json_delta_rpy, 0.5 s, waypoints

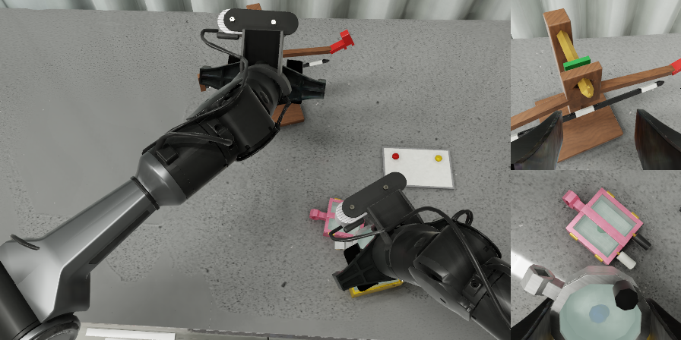R 212 -127 93, 36 15 -92, 50 -86 6, 58. L 419 23 205, 78 -9 -62, -11 -99 1, 49. Camera -1 -5 715, 46 7 -88, 6 -100 -4

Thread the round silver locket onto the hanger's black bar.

{"right": {"position": {"x": -0.1, "y": 0.0, "z": -0.4}, "rotation": {"roll": -0.1, "pitch": 0.1, "yaw": 0.0}, "grip": 0.17}, "left": {"position": {"x": 28.5, "y": 7.7, "z": 0.2}, "rotation": {"roll": 0.3, "pitch": 0.2, "yaw": -0.1}, "grip": 0.49}}
